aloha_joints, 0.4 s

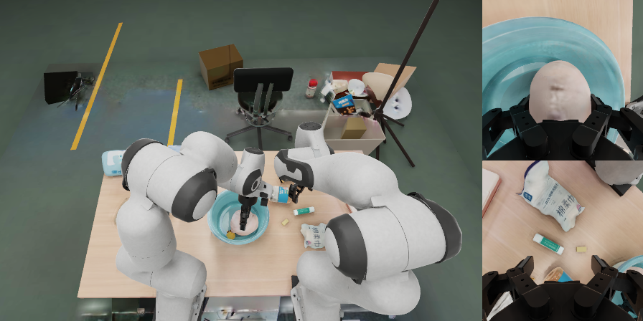R joints -8 -14 19 -153 2 124 100, 330 -198 163, -26 -10 -96, -68 73 11, 85. L joints -16 9 -19 -148 -12 131 29, 250 25 62, -45 7 -89, -88 14 45, 76. Camera -163 33 1147, 55 2 -84, 5 -100 1
[-0.278, 0.153, -0.329, -2.577, -0.209, 2.287, 0.498, 0.89, -0.142, -0.251, 0.339, -2.669, 0.035, 2.157, 1.743, 1.00]

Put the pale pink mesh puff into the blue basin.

[-0.279, 0.171, -0.327, -2.574, -0.203, 2.298, 0.494, 0.42, -0.142, -0.251, 0.339, -2.669, 0.035, 2.157, 1.743, 1.00]
